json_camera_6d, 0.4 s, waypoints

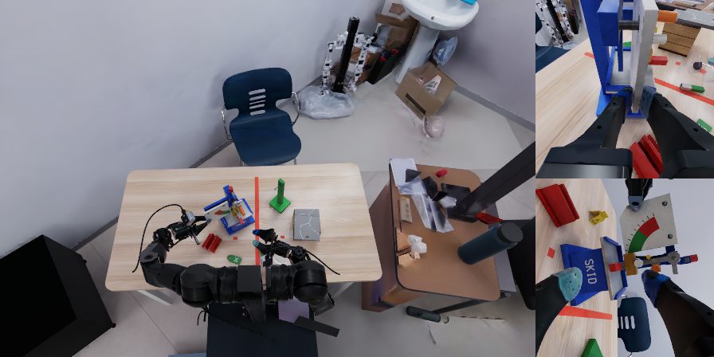R -58 241 1268, -89 -33 31, 4 -73 -69, 60. L -244 171 1283, 84 -30 46, 50 75 -43, 6. Camera 1368, 0 -50 -87
{"right": {"position": [-0.058, 0.241, 1.268], "rotation": [-0.450, 0.600, -0.661, 0.036, -0.728, -0.685], "gripper": 0.060}, "left": {"position": [-0.244, 0.171, 1.283], "rotation": [0.217, -0.593, -0.775, 0.503, 0.748, -0.432], "gripper": 0.006}}

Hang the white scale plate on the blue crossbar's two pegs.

{"right": {"position": [-0.058, 0.241, 1.268], "rotation": [-0.450, 0.600, -0.661, 0.035, -0.728, -0.685], "gripper": 0.060}, "left": {"position": [-0.251, 0.162, 1.289], "rotation": [0.227, -0.581, -0.782, 0.512, 0.754, -0.411], "gripper": 0.000}}
